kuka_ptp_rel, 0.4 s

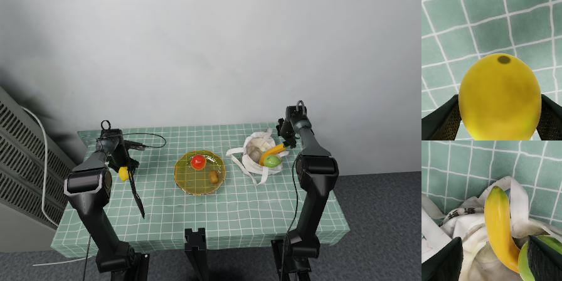R joints -9 116 -100 -5 66 75, 449 -368 138, 20 -11 -97, -97 -17 -18, 55. L joints 8 111 -81 5 67 19, 360 358 87, -8 9 -99, -24 -97 -7, 61. Camera -127 5 889, 62 -3 -78, -6 -100 0

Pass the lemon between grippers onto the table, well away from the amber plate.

R: PTP_REL {A1 -0.02, A2 1.14, A3 -0.73, A4 0.47, A5 0.38, A6 -0.72}
R: GRIP(54.4)
L: PTP_REL {A1 0.08, A2 0.40, A3 0.34, A4 -0.04, A5 -0.51, A6 -0.04}
L: GRIP(49.5)
